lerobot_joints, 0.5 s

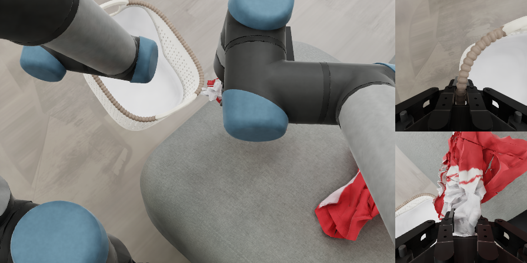R joints -140 -71 101 -132 -84 84, 375 273 149, 8 20 -98, -68 -70 -20, 23. L joints -149 -73 134 -161 -79 -40, 299 638 9, 6 25 -97, 95 -30 -2, 7. Camera 10 -2 812, 36 34 -87, 69 -73 0
{"right_j1.pos": -140.2, "right_j2.pos": -70.8, "right_j3.pos": 101.2, "right_j4.pos": -131.7, "right_j5.pos": -84.1, "right_j6.pos": 84.4, "right_grip.pos": 27, "left_j1.pos": -149.0, "left_j2.pos": -73.0, "left_j3.pos": 134.0, "left_j4.pos": -161.4, "left_j5.pos": -79.3, "left_j6.pos": -40.5, "left_grip.pos": 8}

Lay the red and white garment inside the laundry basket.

{"right_j1.pos": -140.3, "right_j2.pos": -70.7, "right_j3.pos": 101.0, "right_j4.pos": -132.1, "right_j5.pos": -83.5, "right_j6.pos": 82.6, "right_grip.pos": 0, "left_j1.pos": -149.0, "left_j2.pos": -73.0, "left_j3.pos": 134.0, "left_j4.pos": -161.4, "left_j5.pos": -79.3, "left_j6.pos": -40.5, "left_grip.pos": 0}
